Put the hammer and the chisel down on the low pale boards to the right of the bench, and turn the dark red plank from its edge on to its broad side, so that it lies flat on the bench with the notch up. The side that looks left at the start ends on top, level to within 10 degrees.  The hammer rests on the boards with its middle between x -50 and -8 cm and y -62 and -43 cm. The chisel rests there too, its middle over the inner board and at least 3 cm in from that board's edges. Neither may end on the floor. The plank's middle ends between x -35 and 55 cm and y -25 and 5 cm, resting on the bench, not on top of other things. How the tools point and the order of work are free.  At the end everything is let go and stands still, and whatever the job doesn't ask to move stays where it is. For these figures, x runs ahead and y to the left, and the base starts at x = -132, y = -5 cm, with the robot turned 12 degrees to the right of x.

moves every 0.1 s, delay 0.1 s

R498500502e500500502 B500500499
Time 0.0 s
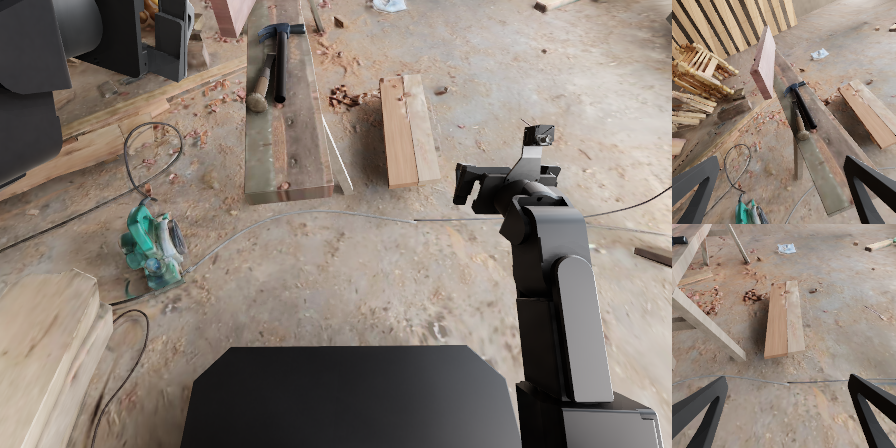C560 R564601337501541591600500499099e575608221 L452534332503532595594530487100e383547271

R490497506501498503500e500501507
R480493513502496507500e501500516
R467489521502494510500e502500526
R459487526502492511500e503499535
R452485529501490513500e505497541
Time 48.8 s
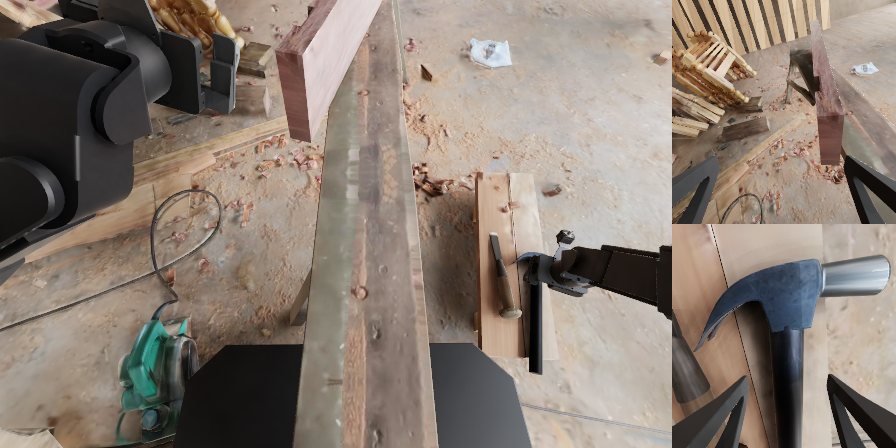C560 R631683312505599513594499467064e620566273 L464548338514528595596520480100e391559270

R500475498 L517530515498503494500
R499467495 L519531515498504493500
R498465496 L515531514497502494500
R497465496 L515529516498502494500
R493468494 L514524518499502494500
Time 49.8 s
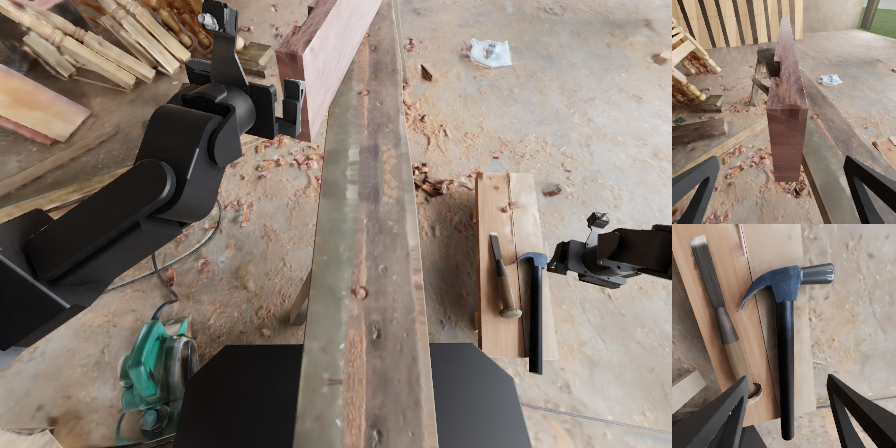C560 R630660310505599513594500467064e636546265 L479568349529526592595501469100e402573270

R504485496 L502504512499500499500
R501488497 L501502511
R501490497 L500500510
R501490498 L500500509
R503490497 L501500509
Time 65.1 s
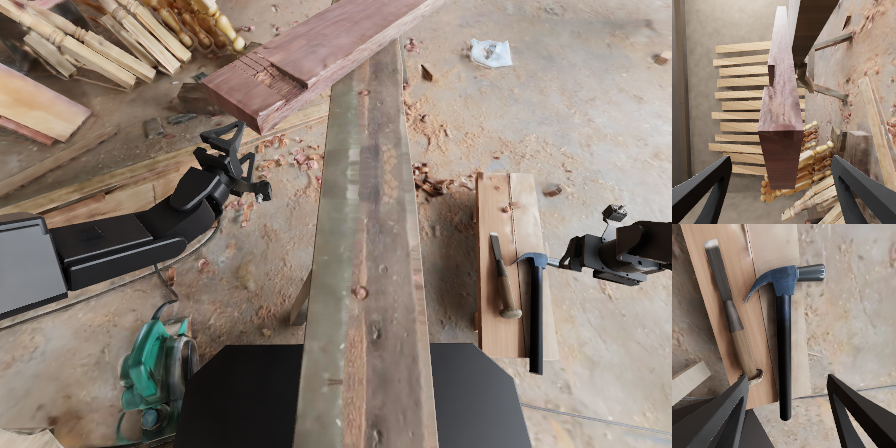C560 R630651308505599513595500468064e640539261 L459605359538500593499600500079e395560275

done
